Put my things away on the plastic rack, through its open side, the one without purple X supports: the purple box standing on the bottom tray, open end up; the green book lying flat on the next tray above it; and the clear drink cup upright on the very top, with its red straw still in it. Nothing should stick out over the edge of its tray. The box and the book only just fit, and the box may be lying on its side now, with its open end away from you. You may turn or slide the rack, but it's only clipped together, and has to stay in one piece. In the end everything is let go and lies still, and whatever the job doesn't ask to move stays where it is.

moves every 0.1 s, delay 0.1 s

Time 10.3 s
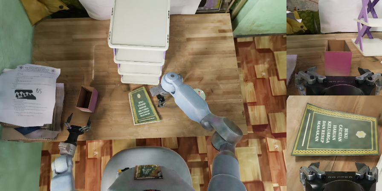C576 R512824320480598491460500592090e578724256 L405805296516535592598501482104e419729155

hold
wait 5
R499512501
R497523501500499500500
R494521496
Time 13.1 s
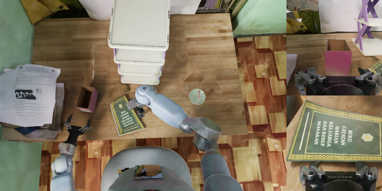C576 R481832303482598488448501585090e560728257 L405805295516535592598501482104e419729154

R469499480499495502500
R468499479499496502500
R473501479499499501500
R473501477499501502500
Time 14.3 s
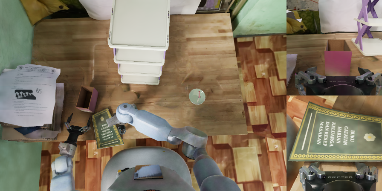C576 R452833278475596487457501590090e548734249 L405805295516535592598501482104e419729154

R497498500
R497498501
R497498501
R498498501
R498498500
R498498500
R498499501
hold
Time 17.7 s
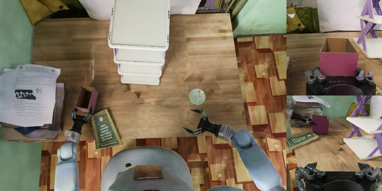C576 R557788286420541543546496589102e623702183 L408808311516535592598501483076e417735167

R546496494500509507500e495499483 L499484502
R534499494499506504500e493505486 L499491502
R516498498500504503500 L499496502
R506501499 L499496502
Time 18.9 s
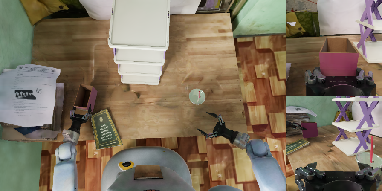C576 R571787284421535551555500584102e622701177 L408804311516534593598501483076e416734165

L515499503500502500490
L530499507500505500490
L552498511500509499490
L563497514500511499490
L569496516501511499490
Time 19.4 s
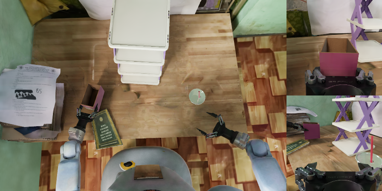C576 R571787284421535551555500584102e622701177 L422805314523535591597501475076e417735166

L569497516501511500490
L569500516501509500490
L569501516501508499490
L567504517500507499490e509510522
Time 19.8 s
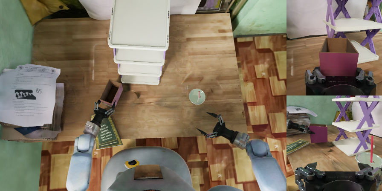C576 R571787284421535551555500584102e622701177 L449805319535535587592502462076e422738172

L561506519500506499490e507510526
L549505523500505500490
L537504526
L526502530
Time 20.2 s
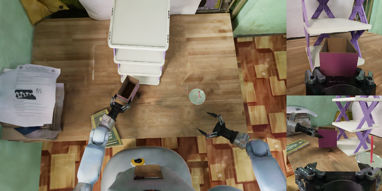C576 R571787284421535551555500584102e622701177 L472807328542535584589501455076e426743183

L523501532500501499490e498505536
L517501537e494503541
L515501539
L514500540
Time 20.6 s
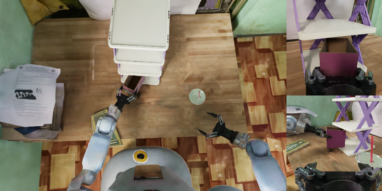C576 R571787284421535551555500584102e622701177 L478807340542535584589501455076e427744195

L515500540
L513500539e503497543
L513500537e500495543
L511501534
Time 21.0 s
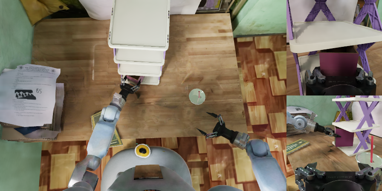C576 R571787284421535551555500584102e622701177 L484807357542534584589500455076e431744212

L511501532
L508505520
L504508509e497495518
L501509501e494497509
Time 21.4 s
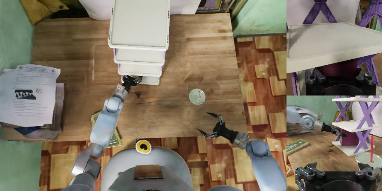C576 R571787284421535551555500584102e622701177 L487808366542534584589500455076e433743222

L501504500
hold
L502499501
L502499501
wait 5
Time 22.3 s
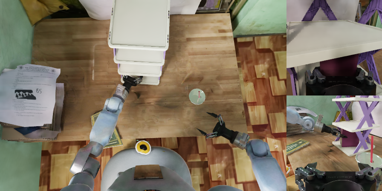C576 R571787284421535551555500584102e622701177 L487810366542535584589501455076e432742224

L500500500500501500519
L500500500500501500519
L498501500500500501515
L498503498500499501505
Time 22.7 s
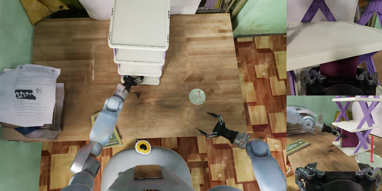C576 R571787284421535551555500584102e622701177 L488809366543534583589501454093e432742225

L498503498
L499503498
L500503498
L495503488
L490503479
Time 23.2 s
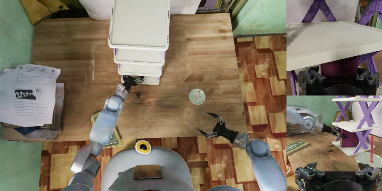C576 R571787284421535551555500584102e622701177 L487808365543533584589502454093e431742223

L485505471
L484503470e476500474
L487502475e478498480
L492502479
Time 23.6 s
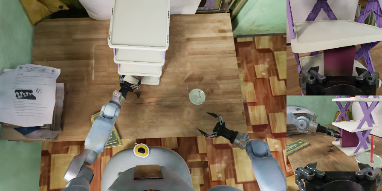C576 R571787284421535551555500584102e622701177 L481809355542534584589502455093e425743215

L497501488
L498502495
L499501498
L499501498
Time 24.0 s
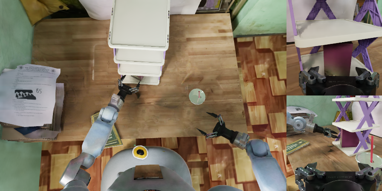C576 R571787284421535551555500584102e622701177 L481809353543534584589502454093e422743212

L499501498
L498502498
L498503498
L498503498
L498503498
L498503498
L498503498
L498503498
L498502498
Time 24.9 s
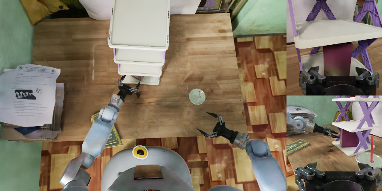C576 R571787284421535551555500584102e622701177 L481809353543534584589501454093e422743212

L499501499
hold
hold
hold
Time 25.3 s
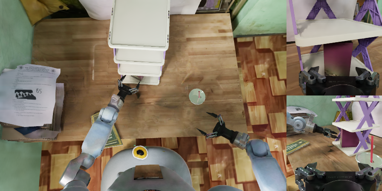C576 R571787284421535551555500584102e622701177 L480810352542534584589501454093e421742211

L493497487
L487495474
L478494456
L475491447
L472492441502501505484
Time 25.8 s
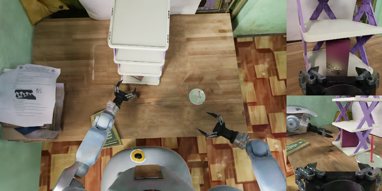C576 R571787284421535551555500584102e622701177 L472807337542535584589502455093e413739197

L473492441504502509484
L475494440506503513488
L474497440508503517500e479475452
L474499438509503519500e484474453
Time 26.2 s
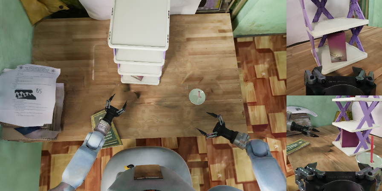C576 R571787284421535551555500584102e622701177 L461805317539535586586520453078e402732180

L472500438509502519500
L472501439508503520500
L473501438508503520500
L473501439508503520500
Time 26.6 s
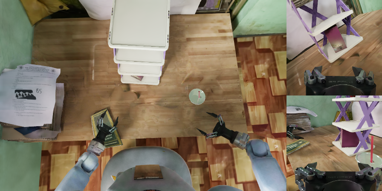C576 R571787284421535551555500584102e622701177 L449804293532532589574551455078e395720164

L473503437508503520500
L472502439508503520500e500475470
L470506437507502520500e503477472
L472512440508502522500
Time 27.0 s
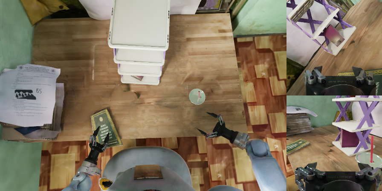C576 R571787284421535551555500584102e622701177 L436803266526527593550579464078e393710152

L477519442508503526500
L485530446509503529500
L491538448509504531500
L494542463506503524500
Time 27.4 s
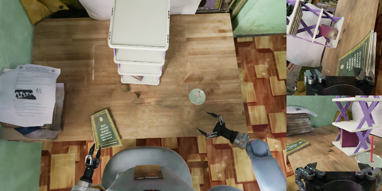C576 R571787284421535551555500584102e622701177 L430812245521521595510597476078e399711148

L495541478504502518500
L497535494502501510500
L499531501
L499517504
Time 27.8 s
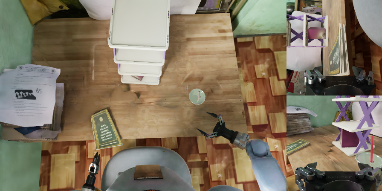C576 R571787284421535551555500584102e622701177 L429825240519521596495598480078e407719150

L500507502
hold
hold
hold
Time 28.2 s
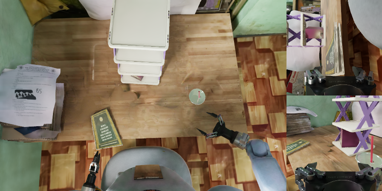C576 R571787284421535551555500584102e622701177 L429827240519521596494598480078e408723153

hold
L503503509
L504505519
L505504526
L504503526
L505501523
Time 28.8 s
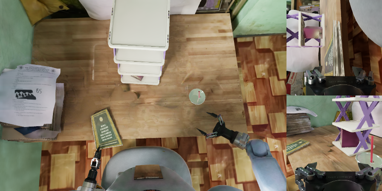C576 R571787284421535551555500584102e622701177 L430830248519522596494598479078e409725156

L505500521
L504500512501499499460
L502499505501499499460
L500500500500500500460
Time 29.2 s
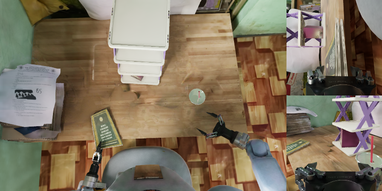C576 R571787284421535551555500584102e622701177 L432830254519520596495598480049e410727158

L498500500500500500460
L499500500500500500463
L499500500500500500471
L499500500500500501471
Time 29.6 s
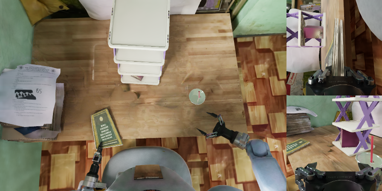C576 R571787284421535551555500584102e622701177 L432830254519520596495598480029e410727158

L499500500500500501471
L499485500
L499471500
L500452500
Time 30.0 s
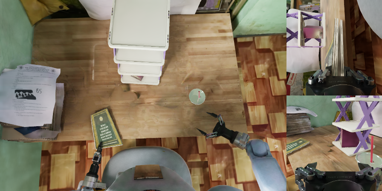C576 R571787284421535551555500584102e622701177 L431826253519522596494598479029e406722154

L501441501
L502438501
L503440501
L503453501
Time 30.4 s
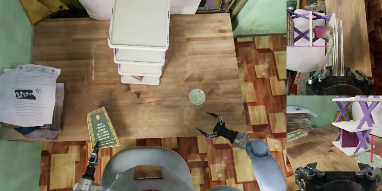C576 R571787284421535551555500584102e622701177 L431804253519522596494598479029e397708146

L502464502
L501481501
L501492501
L500498500
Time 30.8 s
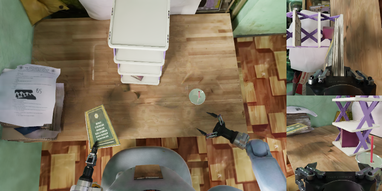C576 R571787284421535551555500584102e622701177 L432796253519521596495598480029e392700144

L499498501
L499498501
L500498501
L500498501
L499498501
L499498501
L500498501
L500498501
L499498501
L499498501
L508491513500504500490
L516485525500507500490
L526474542502512499490
L533469551502515499490
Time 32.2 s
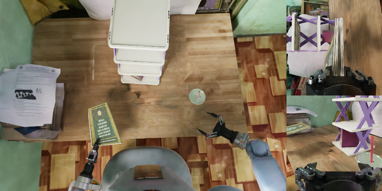C576 R571787284421535551555500584102e622701177 L437793261528523593493597478029e388700149

L535465557502516499490
L537464557502516499490
L536466557503514499490
L535467558503513499490
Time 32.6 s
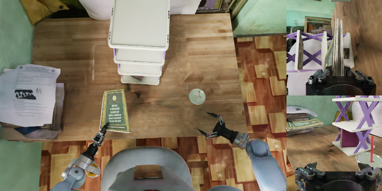C576 R571787284421535551555500584102e622701177 L451782283548522585488597481029e381703162

L532473557502510500490
L528477557502507500490
L527483556501503500490
L523489557
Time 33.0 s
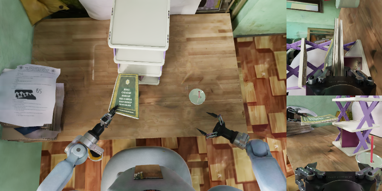C576 R571787284421535551555500584102e622701177 L464775304557523579486597482029e382713175

L522492557500498500490
L520495557500496500490
L518495555500495500490e529533532
L515498552499495501490
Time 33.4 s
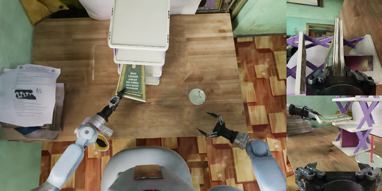C576 R571787284421535551555500584102e622701177 L471774323554525581486597480029e390725186

L511498550500495501490
L509498549500495500490
L508500548499495500490
L507501548499495501490
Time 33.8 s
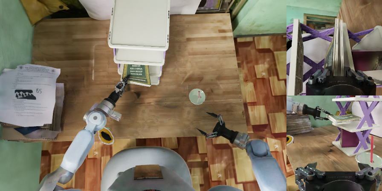C576 R571787284421535551555500584102e622701177 L476775343548527584486596477029e401734199

L506500545499495501490
L506500541499495501490
L504504526499497501490
L502508514
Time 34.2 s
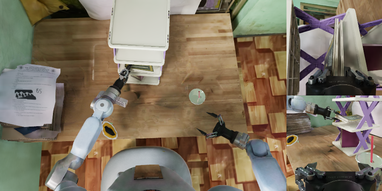C576 R571787284421535551555500584102e622701177 L480776360542529586486596474029e410738212

L499507505
L500501502
L501497501
L501497501
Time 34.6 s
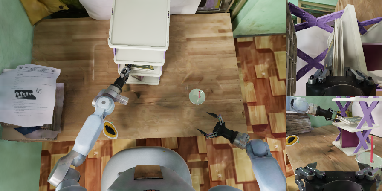C576 R571787284421535551555500584102e621702177 L479778361542530586486595474029e412739214

L500497501
L500497501
L500498501
L500498501
L500498501
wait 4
R505508509500504500500 L500500501498499501525
R510516517501509501500 L500501501496499502525
R514523520501513502500 L502499502495500502522
R515525521501514502500e475531496 L501500501494500503508
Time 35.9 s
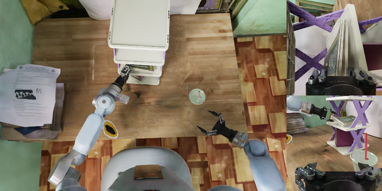C576 R574792289427533560563500577102e617708177 L480779362540535585484594469052e411738215

R515524522502513502500e473533498 L497499494496500502500
R517522524502514502500 L494498486
R518523524502514502500 L489502478
R516524523502514502500 L488503474
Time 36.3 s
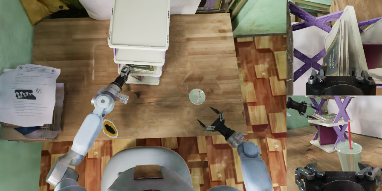C576 R580801298439529574577500564102e608719177 L478778358540538584482592466054e409737213

R513522519501512501500 L485501473
R510518514501509501500e477521505 L483500473
R506509508501505501500e482515502 L475498471
R504503503 L469496468
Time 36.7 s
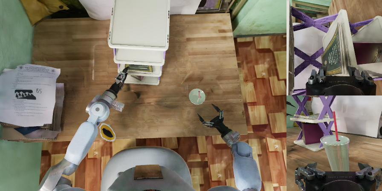C576 R583808304448526581584501554102e601726180 L471777348540538584483593466054e402735203

R504500501 L472497472
L480498478
L490500487
L496502494
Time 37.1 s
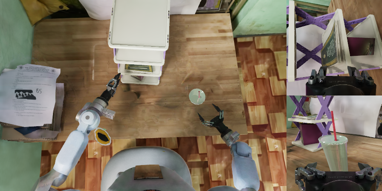C576 R584808304448526582585501553102e600727180 L462775340539538584483592466054e395731195

L500503497
L499503498
L499504498
L499504498
L499504498
L499504498
L499504498
L499503498
L499503498
L499502499
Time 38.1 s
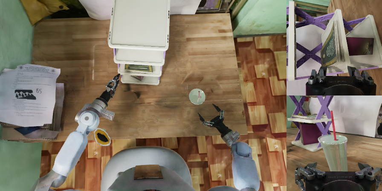C576 R584808304449526582585501553102e600727180 L462775339540538584483592466054e395730195

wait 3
R493503509
R487506519
R483507524
R485508523
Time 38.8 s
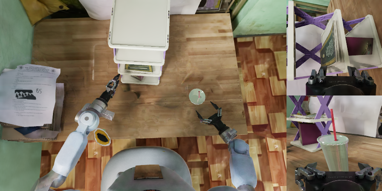C576 R581809309449526582585501553102e598729183 L462775339540538583483592466054e395730195

R486508523
R486508523e485513518
R487507520e485512515
R490505517
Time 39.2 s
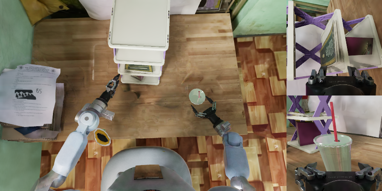C576 R574813319448526581585501553102e593734191 L462775339540538583482592466054e395730195

R496503509499500500492
R498502503499500500492
R500501499500500500484
R500500499500500499484
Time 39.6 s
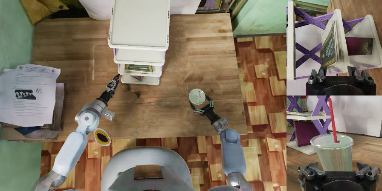C576 R573813322449527582585501553094e592735193 L462775339540538583482592466054e395730195

R499500499500500499484
R499500500500499500484
R499500500500499500484
R500500500500500500484
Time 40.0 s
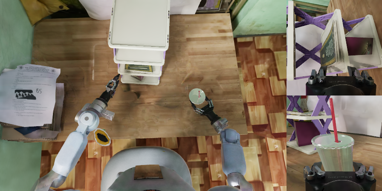C576 R573813322448527581585501553079e592735193 L462775339540538583482592466054e395730195

R500500499500500500492
R500500499500500500492
R500489499500500500492
R500477499
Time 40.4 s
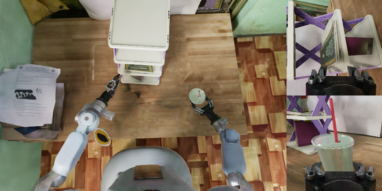C576 R573813322449527581585501553078e592735193 L462775339540538583482592466054e395730195

R500472500
R499474501
R499485500
R499493500
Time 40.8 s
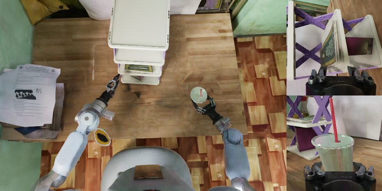C576 R573804322448527581585501553078e594733188 L462775339540538583482592466054e395730195

R500499500
hold
hold
R498485503500498499490
R496470506500497499490
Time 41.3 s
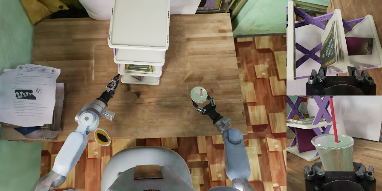C576 R573803322448528581584502554078e596731187 L462775339540538583482592466054e395730195

R493448511502495500490
R490438513501493500490
R489432514501492500490
R488431514502493500490
